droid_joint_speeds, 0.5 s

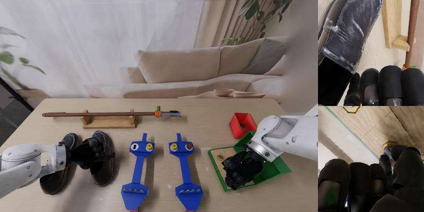R joints -8 -38 -42 -70 -114 -18 -75, 324 -294 36, -12 -18 -98, 35 -93 12, 11, tips -4 -140 197, 12 -156 196, -4 -124 119, -5 -129 104, 21 -117 96. L joints 62 -20 -25 -97 105 -10 21, 422 260 66, 27 15 -95, 48 -88 0, 85, tips -58 103 202, -33 210 204, -4 128 108, 4 136 94, 15 128 80. Camera 161 -10 622, 70 1 -72, 0 -100 -1

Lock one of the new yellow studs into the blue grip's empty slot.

[-0.01, -0.01, -0.01, 0.01, 0.02, 0.02, -0.01, 1.00, 0.002, -0.003, -0.002, 0.002, 0.006, -0.005, 0.000, 0.000, 0.000, 0.000, 0.000, 0.000, 0.000, 0.000, 0.000, 0.00, 0.00, 0.00, 0.00, 0.00, 0.00, 0.00, 0.08, 0.000, 0.000, 0.000, 0.000, 0.000, 0.000, 0.000, 0.000, 0.000, 0.000, 0.000, 0.000, 0.000, 0.000, 0.000]
